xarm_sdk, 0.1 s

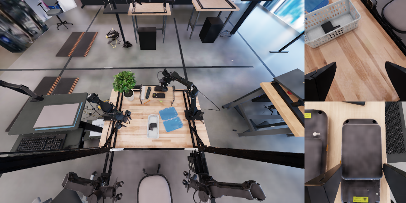R 295 -102 198, 1 42 -91, 100 -5 -1, 56. L -136 245 232, -29 -47 -83, -85 52 0, 72. Camera -311 12 1051, 44 0 -90, -1 -100 -1
right.set_servo_cartesian([295.4, -102.1, 197.8, -179.5, -24.8, 86.8])
right.set_gripper_position(598)
left.set_servo_cartesian([-135.7, 245.2, 232.3, 179.9, -33.7, -121.4])
left.set_gripper_position(766)

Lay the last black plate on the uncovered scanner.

right.set_servo_cartesian([296.6, -96.7, 191.0, -179.6, -25.0, 86.9])
right.set_gripper_position(485)
left.set_servo_cartesian([-135.7, 245.4, 232.3, 179.9, -33.8, -121.5])
left.set_gripper_position(778)
